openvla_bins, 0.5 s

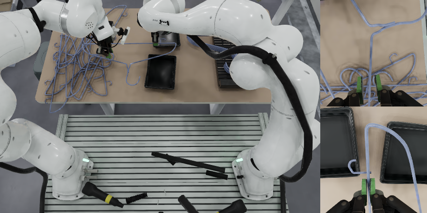R -22 -308 1082, 1 42 91, 2 91 -42, 4. L -228 -238 1008, 6 43 90, -20 89 -42, 20. Camera 945, 0 -42 -91

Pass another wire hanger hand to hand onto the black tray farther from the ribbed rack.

155 137 125 128 128 128 0 97 102 140 128 96 63 62
